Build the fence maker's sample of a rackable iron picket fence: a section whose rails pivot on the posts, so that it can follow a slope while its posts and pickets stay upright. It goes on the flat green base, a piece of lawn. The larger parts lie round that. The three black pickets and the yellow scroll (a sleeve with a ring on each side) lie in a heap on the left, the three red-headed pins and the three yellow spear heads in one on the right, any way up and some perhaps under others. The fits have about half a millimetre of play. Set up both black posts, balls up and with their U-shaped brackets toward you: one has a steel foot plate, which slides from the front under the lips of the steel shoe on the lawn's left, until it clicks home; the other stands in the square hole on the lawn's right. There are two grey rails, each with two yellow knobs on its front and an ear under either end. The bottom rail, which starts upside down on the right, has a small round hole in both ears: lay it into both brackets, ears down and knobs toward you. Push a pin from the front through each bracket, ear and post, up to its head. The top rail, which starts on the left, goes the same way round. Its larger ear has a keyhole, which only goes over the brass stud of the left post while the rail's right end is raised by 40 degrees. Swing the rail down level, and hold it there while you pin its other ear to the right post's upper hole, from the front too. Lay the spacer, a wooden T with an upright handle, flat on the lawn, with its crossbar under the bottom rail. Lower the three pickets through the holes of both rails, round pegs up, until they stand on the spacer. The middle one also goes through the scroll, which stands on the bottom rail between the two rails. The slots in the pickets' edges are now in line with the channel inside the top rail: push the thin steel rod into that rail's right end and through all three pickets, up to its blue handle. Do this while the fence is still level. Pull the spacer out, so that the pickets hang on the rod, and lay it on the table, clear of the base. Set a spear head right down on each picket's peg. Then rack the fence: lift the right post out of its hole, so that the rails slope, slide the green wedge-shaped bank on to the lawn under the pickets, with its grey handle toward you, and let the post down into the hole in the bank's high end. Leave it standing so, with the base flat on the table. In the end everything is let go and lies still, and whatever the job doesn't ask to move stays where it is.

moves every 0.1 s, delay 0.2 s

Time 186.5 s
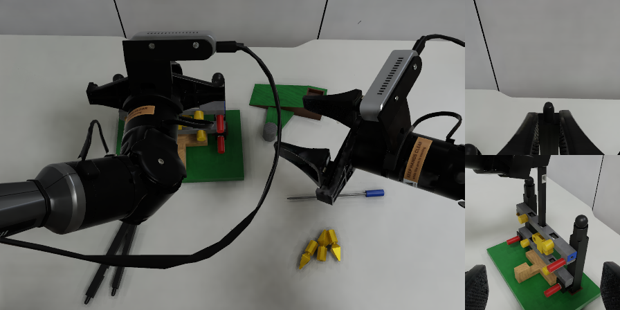C562 R520615324418530549551500586069 L478613348495533594600500506011

L500507500
L500507500
L500507500
L500507500
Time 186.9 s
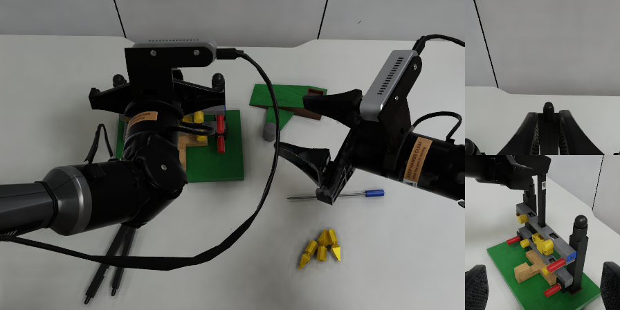C562 R520615324418530549551500586069 L478616348495533594600500506011

L500507500
L500507501
L500507501
L500507500
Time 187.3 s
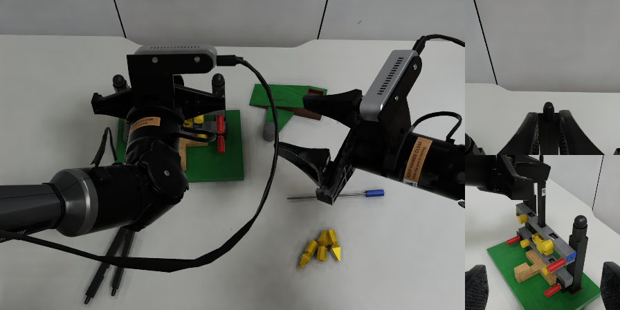C562 R520615324418530549551500586069 L478619348495533594600500506011

L499507500
L499507500
L500507500
L500507500500499499490
